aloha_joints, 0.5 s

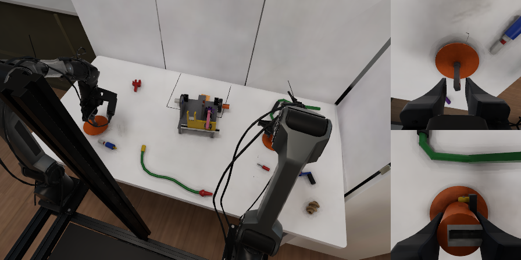R joints -5 119 -69 -3 28 8, 420 -352 25, 25 -5 -97, -19 -98 0, 48. L joints -1 99 -55 18 54 59, 282 351 82, -7 24 -97, -95 -31 0, 29. Camera -159 -195 799, 55 16 -82, 29 -96 0
[-0.024, 1.732, -0.962, 0.316, 0.941, 1.033, 0.29, -0.095, 2.073, -1.210, -0.053, 0.497, 0.140, 0.48]

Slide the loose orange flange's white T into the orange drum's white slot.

[-0.024, 1.732, -0.962, 0.316, 0.941, 1.033, 0.29, -0.098, 2.001, -1.240, -0.037, 0.590, 0.123, 0.04]
